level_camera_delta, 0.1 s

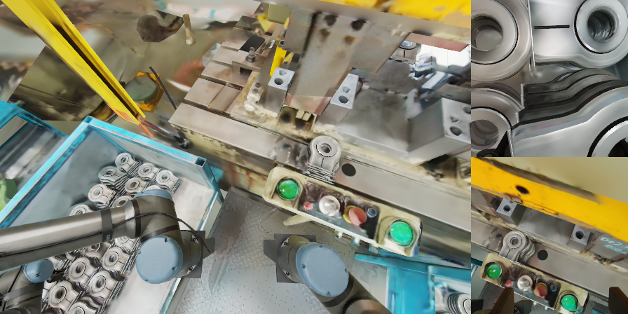R 453 42 65, 1 88 47, 100 0 -2, 87. L -869 935 -140, -21 97 8, -91 -23 36, 83. Camera 1055, -2 91 41, 100 2 0

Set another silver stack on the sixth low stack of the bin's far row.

R500500500500500500501 L494489502495500489499
